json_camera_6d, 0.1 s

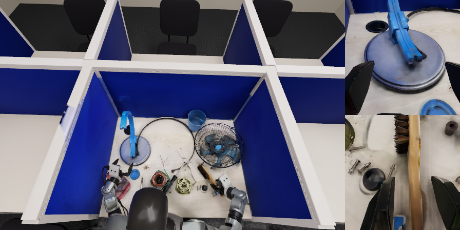R 239 387 972, -53 -8 84, 80 -36 47, 39. L -266 265 957, 28 -63 72, 96 23 -18, 82. Camera 1059, 1 -49 -87
{"right": {"position": [0.239, 0.387, 0.972], "rotation": [-0.269, -0.929, -0.254, 0.805, -0.362, 0.471], "gripper": 0.039}, "left": {"position": [-0.266, 0.265, 0.957], "rotation": [0.053, -0.744, -0.666, 0.958, 0.227, -0.177], "gripper": 0.082}}

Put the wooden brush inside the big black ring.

{"right": {"position": [0.238, 0.389, 0.973], "rotation": [-0.271, -0.930, -0.250, 0.806, -0.361, 0.470], "gripper": 0.034}, "left": {"position": [-0.266, 0.265, 0.957], "rotation": [0.053, -0.744, -0.666, 0.958, 0.227, -0.177], "gripper": 0.082}}
